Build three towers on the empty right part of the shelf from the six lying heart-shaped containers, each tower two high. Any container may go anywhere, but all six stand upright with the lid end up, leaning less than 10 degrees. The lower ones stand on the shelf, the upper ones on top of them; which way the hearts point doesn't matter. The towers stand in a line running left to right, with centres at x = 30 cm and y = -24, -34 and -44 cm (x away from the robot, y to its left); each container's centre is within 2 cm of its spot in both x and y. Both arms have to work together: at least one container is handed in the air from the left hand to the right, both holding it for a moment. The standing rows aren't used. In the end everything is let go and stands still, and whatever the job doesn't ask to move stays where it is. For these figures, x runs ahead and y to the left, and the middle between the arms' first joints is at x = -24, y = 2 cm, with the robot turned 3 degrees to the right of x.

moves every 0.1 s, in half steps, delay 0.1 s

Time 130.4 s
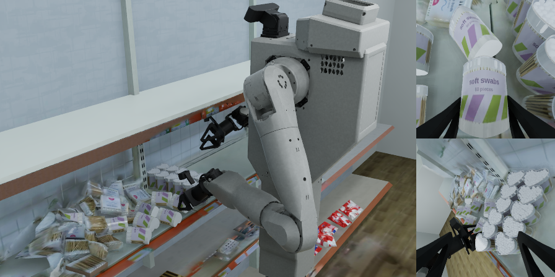C521 R491686717421543455497570572089e641683736 L475729668445571543562501578058e566690554

Re505460561 L498372501508504504505e481498484
R501500509e506458562 L501358504525518511500e441474426
R498494524 L503364508540534518500
R498494511 L507388537549544523500e403450390
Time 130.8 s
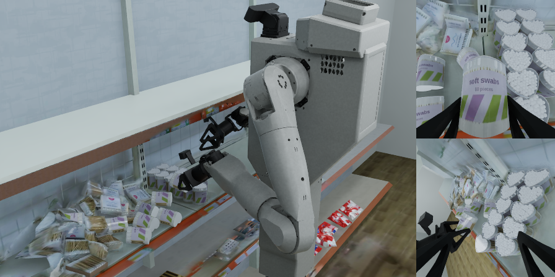C521 R491686717421542456497569572089e641678743 L475706670446564554567494574058e561688550

Re500478530 L520404567553550525500e402462420
Re502472536 L535444608558554525500e406486467
R500500507 L530488619555548524500e418514513
R496492518 L511522606543536521500
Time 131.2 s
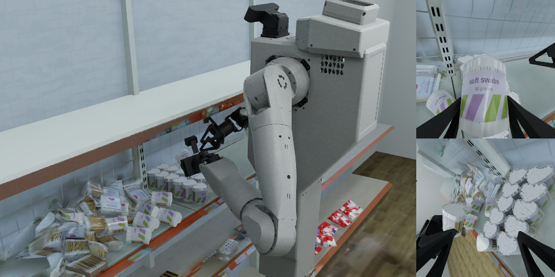C521 R491686715422542455497570571089e642675748 L480692685461530587588484544058e546683539

R496496505 L504522594537530517500
Re499482523 L505510581529522513500
Re499478526 L504504574521514509500
R500498507 L505500554512506503500
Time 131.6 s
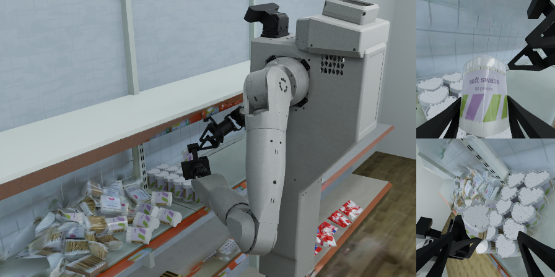C521 R491686715421542455497570571089e641674750 L482697702478505598597487522058e536689548

R498492514 L504500539506502501500
R498498504 L501498519
L499496506
Re499494508 L498496501
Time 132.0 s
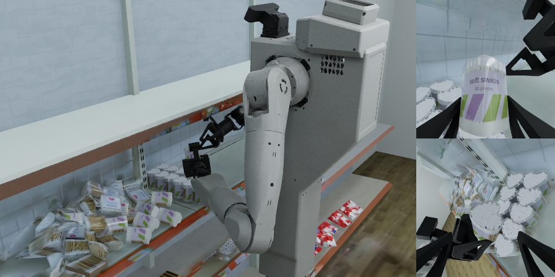C521 R491685717421542456497570572089e641672752 L484697709481501598597487519058e535692555

Re499492508
R499498506
R499496506
R499496506
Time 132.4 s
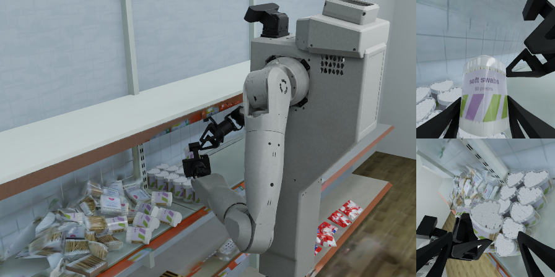C521 R491686716421542455497570572089e641671753 L484697709481501598597487519058e535693555

R499496506
R499498506
R498498504
hold
hold
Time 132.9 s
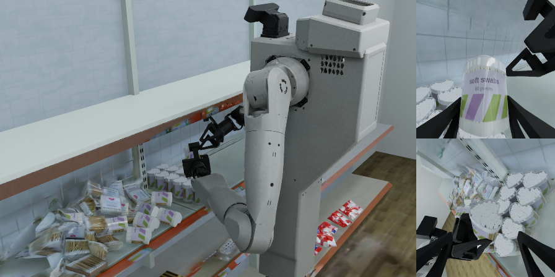C521 R491686717421542456497569572089e641671753 L484697709481501598597487519058e535693555

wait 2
R483510490500498500495
R465520479499498498495
R449526471497500500490
R441524464497500502490
R453518473500500503490
